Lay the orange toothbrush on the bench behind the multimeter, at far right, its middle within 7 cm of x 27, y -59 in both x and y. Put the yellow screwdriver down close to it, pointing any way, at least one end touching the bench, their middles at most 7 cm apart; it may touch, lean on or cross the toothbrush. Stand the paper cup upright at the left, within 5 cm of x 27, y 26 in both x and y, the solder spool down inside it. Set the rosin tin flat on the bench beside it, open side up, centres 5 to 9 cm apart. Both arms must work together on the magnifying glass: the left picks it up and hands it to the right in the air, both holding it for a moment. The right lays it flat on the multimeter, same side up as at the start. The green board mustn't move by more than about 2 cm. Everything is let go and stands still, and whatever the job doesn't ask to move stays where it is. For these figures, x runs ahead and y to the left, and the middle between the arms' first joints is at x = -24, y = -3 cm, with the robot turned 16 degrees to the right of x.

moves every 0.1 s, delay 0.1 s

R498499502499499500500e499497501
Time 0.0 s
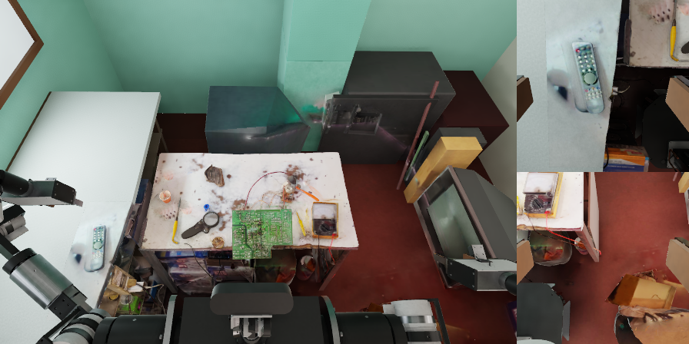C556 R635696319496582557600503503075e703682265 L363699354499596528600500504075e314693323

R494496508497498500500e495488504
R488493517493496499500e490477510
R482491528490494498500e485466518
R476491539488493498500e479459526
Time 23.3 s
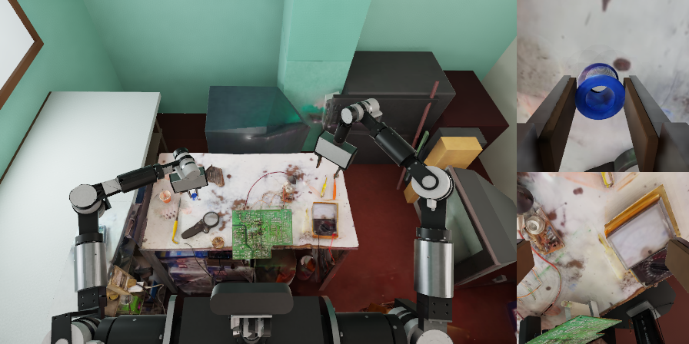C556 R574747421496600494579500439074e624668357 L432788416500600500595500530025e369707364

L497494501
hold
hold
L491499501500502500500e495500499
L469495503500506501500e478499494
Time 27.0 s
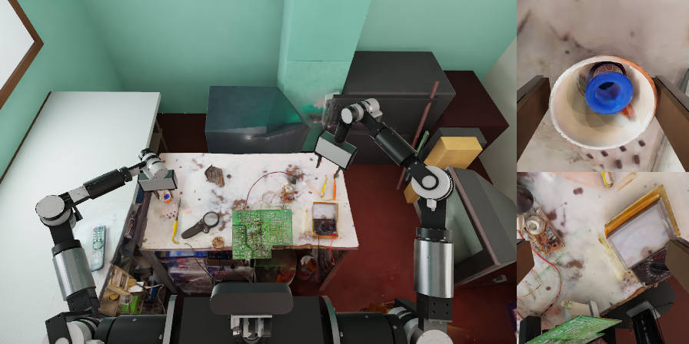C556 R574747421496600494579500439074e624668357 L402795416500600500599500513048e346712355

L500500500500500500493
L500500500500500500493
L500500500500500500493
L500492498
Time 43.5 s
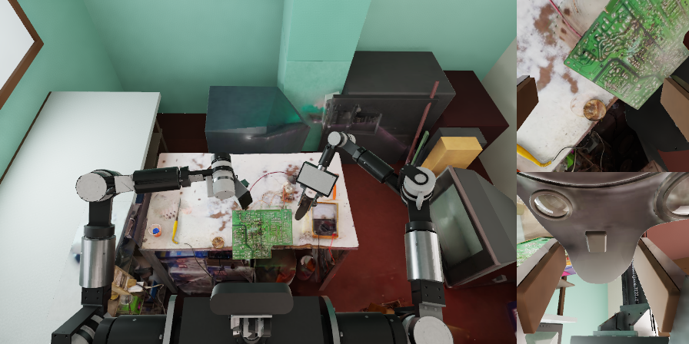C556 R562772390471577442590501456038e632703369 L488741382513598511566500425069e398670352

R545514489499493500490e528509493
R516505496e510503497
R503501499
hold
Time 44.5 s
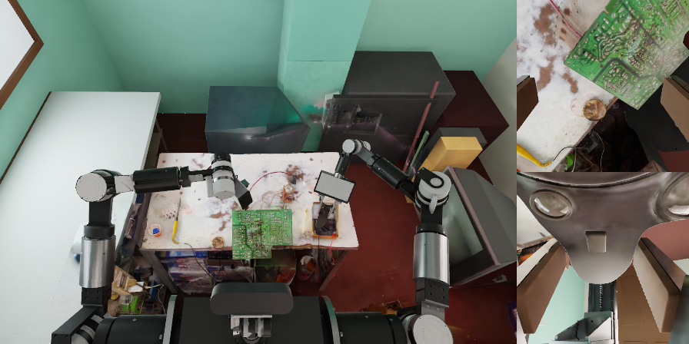C556 R573779388475576440592501462038e642708368 L488741382513598511566500425069e398670352

R500512500
R500512499
R500512499
R500512500
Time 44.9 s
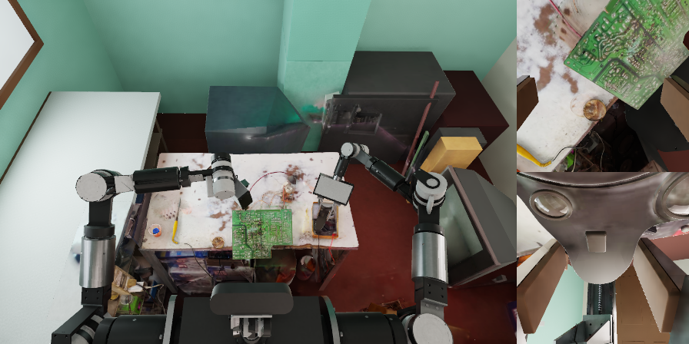C556 R573784387474575439593501462038e641711368 L488741382513598511566500425069e398670352

R500509500
R500507500
R500504500500500500516
R500501500500500500516
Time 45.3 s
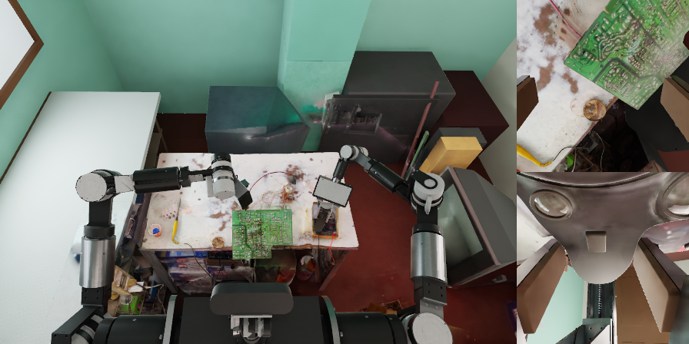C556 R573787388474575439593501462045e641712368 L488741382513598511566500425069e398670352

R500500500500500500508
hold
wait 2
R501492501
R501485503
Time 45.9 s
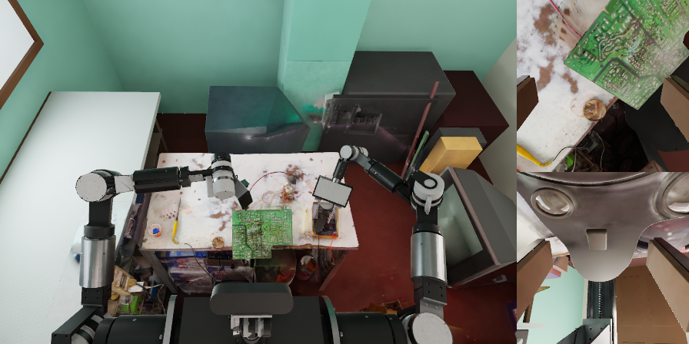C556 R573786388475575439593501463053e641711368 L488741382513598511566500425069e398670352

R502473506500500500522
R503464508500500500522
R503461510501501500507
R503460510
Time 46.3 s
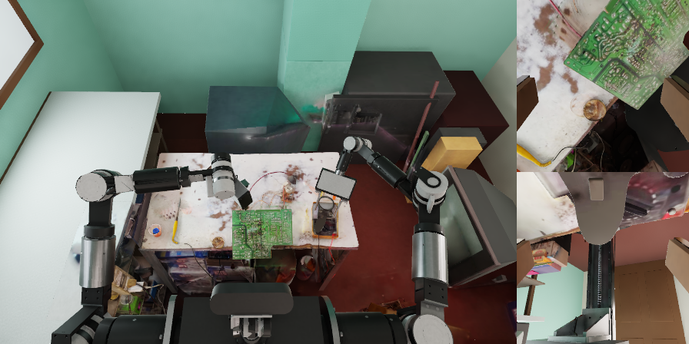C556 R574772391474575439593501462074e639706368 L488741382513598511566500425069e398670352

R503468508
R502475506
R501487503
R499497501
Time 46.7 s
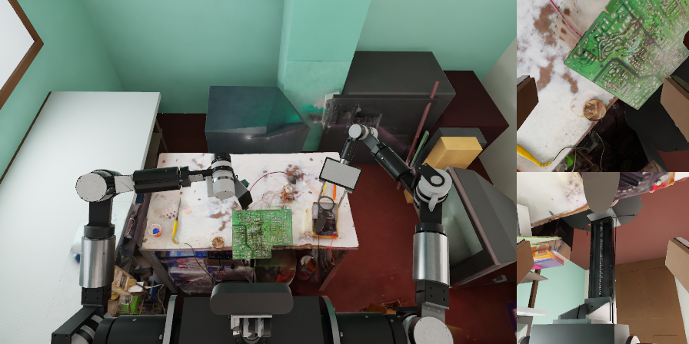C556 R575761393474576440592501462074e638701367 L488741382513598511566500425069e398670353

hold
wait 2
L495511499500498501500e496504503
L482539497498494503500e489516510
L467571491495490505500e481529517
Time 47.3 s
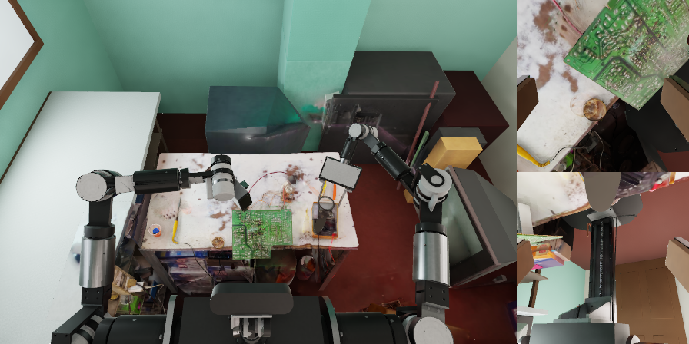C556 R575761393474576440592501462074e637701367 L485748381511599511569501427069e395674355

L457590480494488507500e476539520
L454590468493489507500e475542519
L460575463493492505500e478537514
L474546473495496503500e485524508
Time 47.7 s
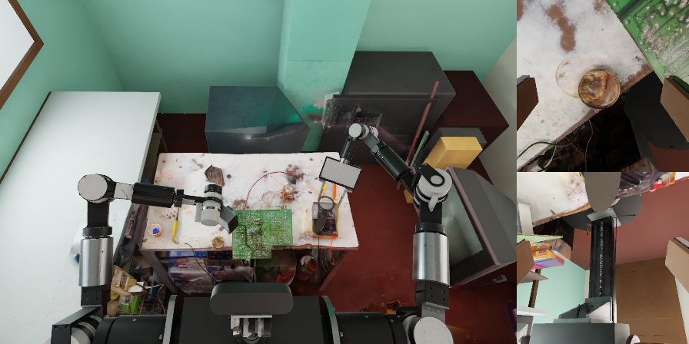C556 R575761393474576440592501462074e637701367 L468784369501600502580501440069e387687361

L490517489497499501500e494510503
L498503498
hold
hold
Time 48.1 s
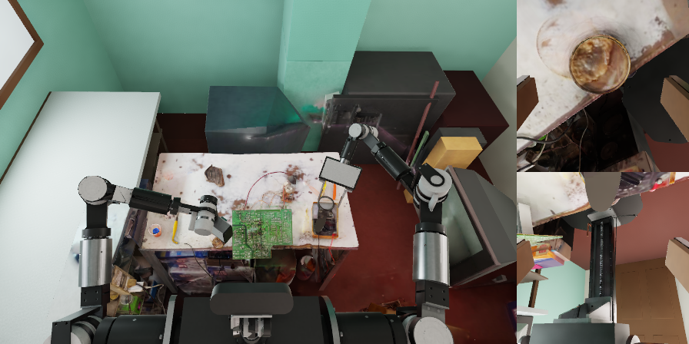C556 R575761393474576440592501462074e637701367 L465788366500600500580500440069e385692363

hold
L500505500
L499510499
L499511499
L500511500
L500512500
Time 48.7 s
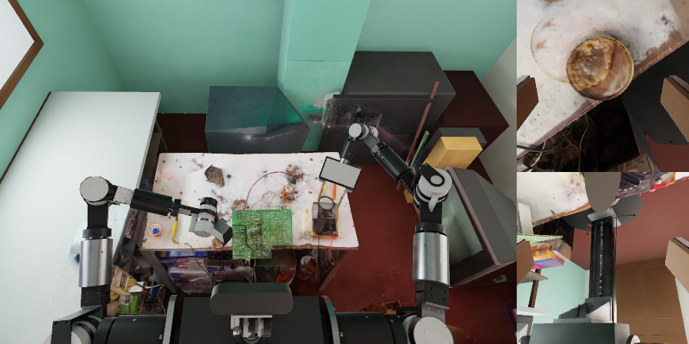C556 R575761393474576440592501462074e637701367 L465793366500600500580500440069e385694363

L499512499501499500500
L500511499
L500511500
L500511500e499512503
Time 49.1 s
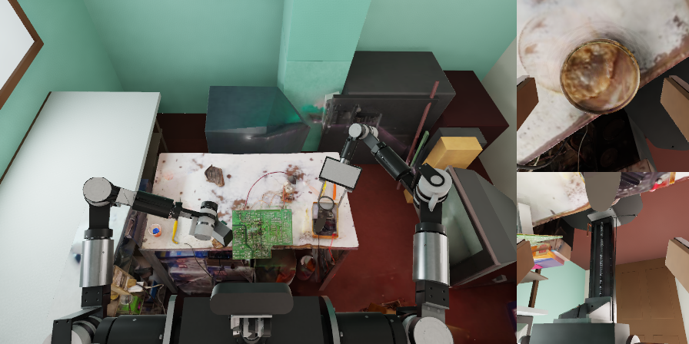C556 R575761393474576440592501462074e637701367 L465798366500600501581500441069e385696364

L500511499e499513503
L500509499
L500507500
L500504500500500500463
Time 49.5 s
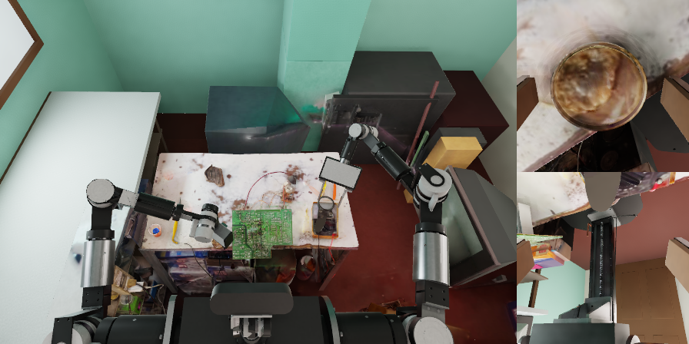C556 R575761393474576440592501462074e637701367 L465801366500600501581500441069e385700365

L500501500500500500463
L500500500500500500483
L500500500500500500483
L500500500500500500483
L498492501
L497484501
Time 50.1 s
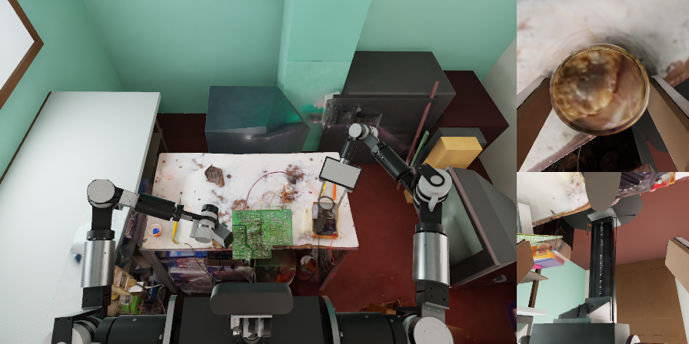C556 R575761393474576440592501462074e637701367 L465801366500600501581500441050e384699364

L490475505
L482468508
L488480506
L498495502
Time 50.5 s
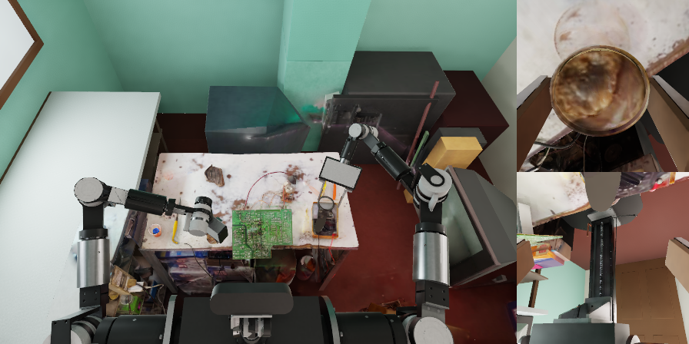C556 R575761393474576440592501462074e637701367 L460791368500600501581500441050e379695363

hold
hold
L492500506500497500490e493500499
L472500522500487500490e476499496
L447501539501476500490e456497491
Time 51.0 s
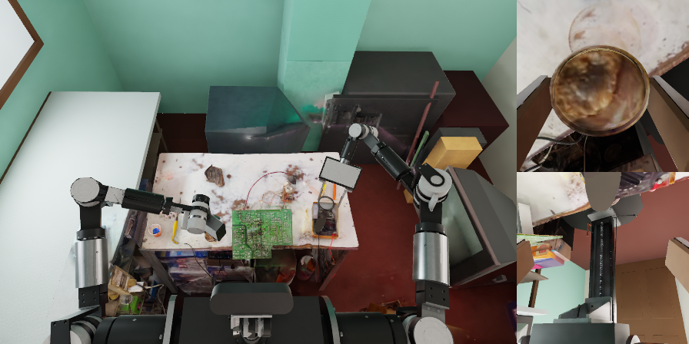C556 R575761393474576440592501462074e637701367 L454791372500600501585500448050e372694361

L426502547501468501490e441498485
L412503545500464500490e434500478
L408505537500463499490e432502473
L414507526500466499490e440505471
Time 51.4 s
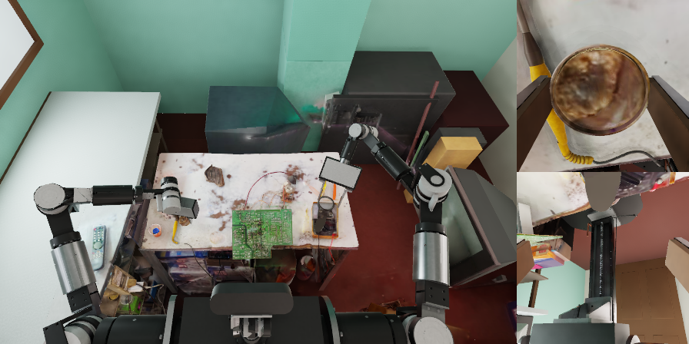C556 R575761393474576440592501462074e637701367 L419792389499600501600501497050e350694353

L430507515499473499490e454506475
L457505507499484499490e472504483
L484502502500494500490e490502494
L497500500
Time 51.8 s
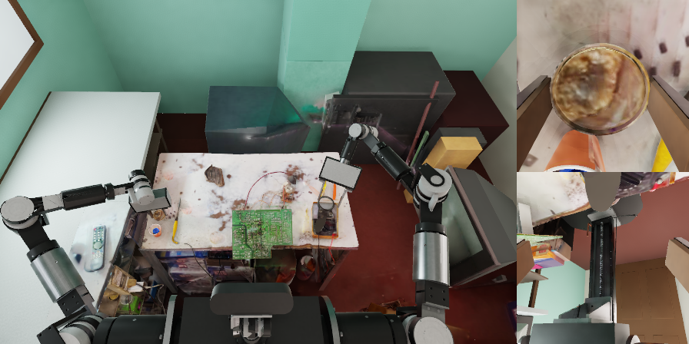C556 R575761393474576440592501462074e637701367 L399795393500600500597500523050e335695345

hold
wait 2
L500506500
L500511500
L499513500
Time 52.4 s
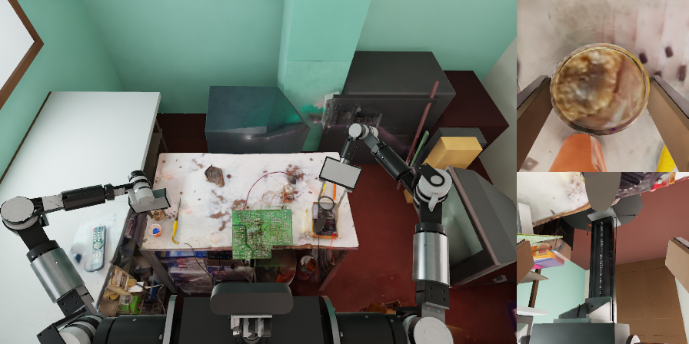C556 R575761393474576440592501462074e637701367 L399797393500600500597500523050e335696345

L500513500
L500511500
L500508500
L500504500499500500519
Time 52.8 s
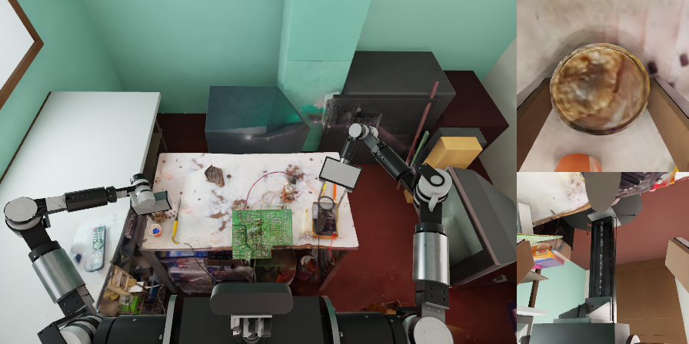C556 R575761393474576440592501462074e637701367 L399801393500600500597500523050e335699346

L500501499499500500519
L500500500500500500509
hold
hold
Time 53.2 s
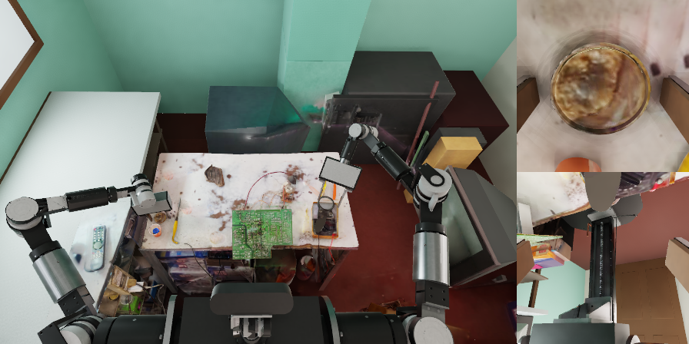C556 R575761393474576440592501462074e637701367 L399801393500600500597500523067e335698346

hold
L500492500
L500484500
L500472500500500500507
L500463501500500500507e496487493
L500459502e496486492
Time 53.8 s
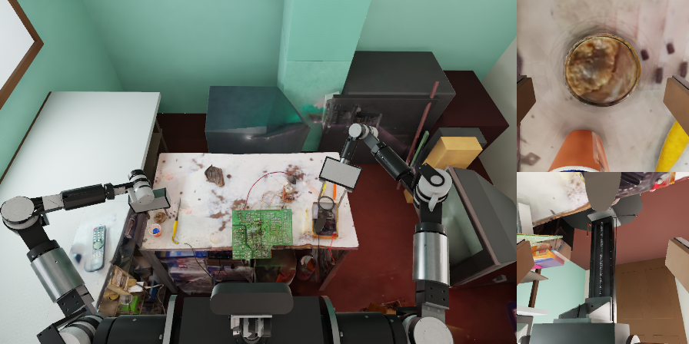C556 R575761393474576440592501462074e637701367 L399790393500600499597501523074e335694344

L501459501
L501467501
L500474501
L500486500
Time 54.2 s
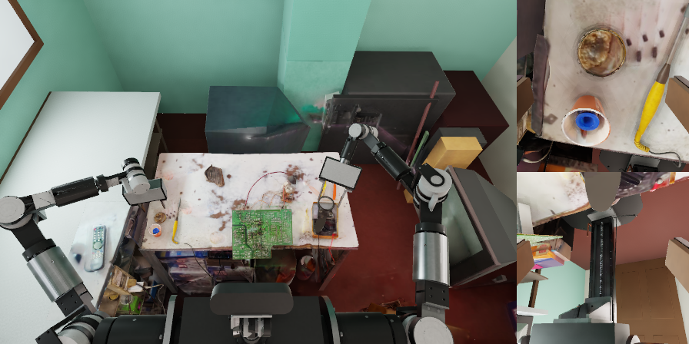C556 R575761393474576440592501462074e637701367 L399776393500600499597500523074e334689342

L500496501
hold
hold
hold
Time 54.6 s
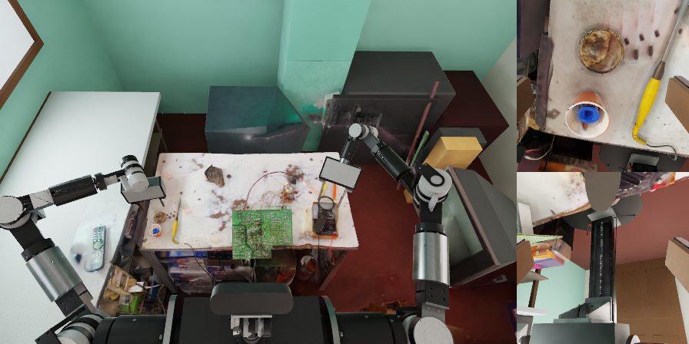C556 R575761393474576440592501462074e637701367 L399775393500600499597500523074e334688341

hold
hold
hold
hold
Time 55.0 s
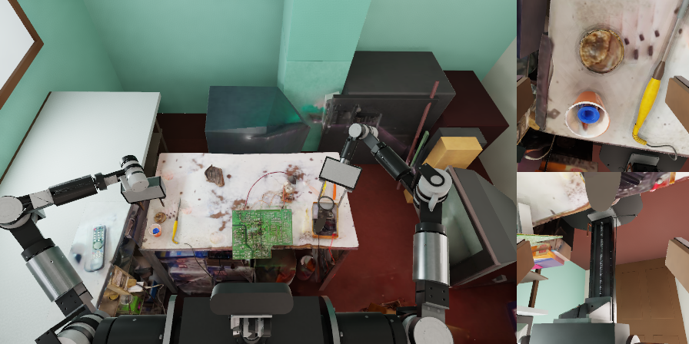C556 R575761393474576440592501462074e637701367 L399775393500600499597500523074e334688341

hold
hold
hold
hold
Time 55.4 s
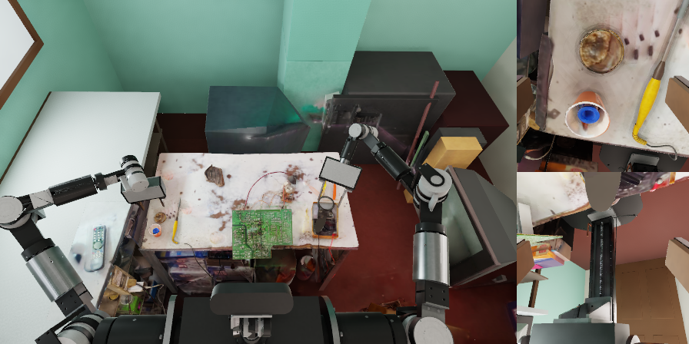C556 R575761393474576440592501462074e637701367 L399775393500600499597500523074e334688341

hold
hold
hold
hold
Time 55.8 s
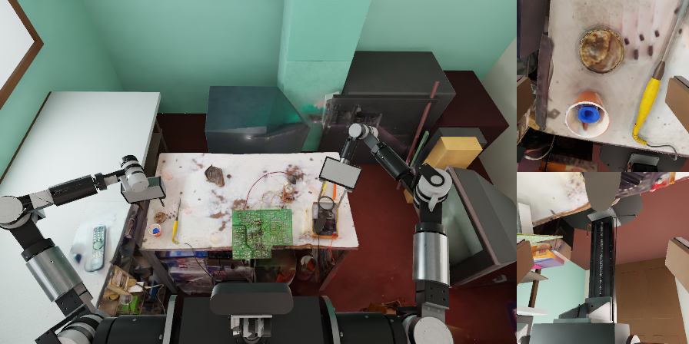C556 R575761393474576440592501462074e637701367 L399775393500600499597500523074e334688341

done
